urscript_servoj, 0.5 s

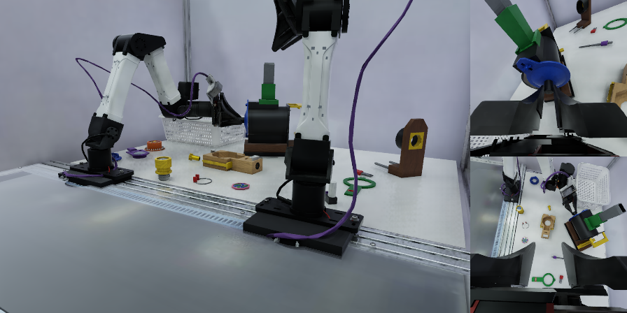R joints 11 97 123 -96 -60 -75, 273 -116 367, 0 88 -48, 99 6 12, 60. L joints -9 114 48 65 55 27, 440 108 134, 45 -89 -1, -81 -40 -44, 20. Camera -598 -497 284, 83 50 -23, 51 -86 0
servoj([0.1948, 1.6904, 2.1391, -1.6740, -1.0395, -1.3083]) # right
rq_move(78) # right
servoj([-0.1567, 1.9911, 0.8340, 1.1346, 0.9653, 0.4712]) # left
rq_move(196) # left

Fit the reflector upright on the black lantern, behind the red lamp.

rq_move(77) # right
servoj([-0.1487, 2.0321, 0.8304, 1.1753, 0.9454, 0.7934]) # left
rq_move(255) # left
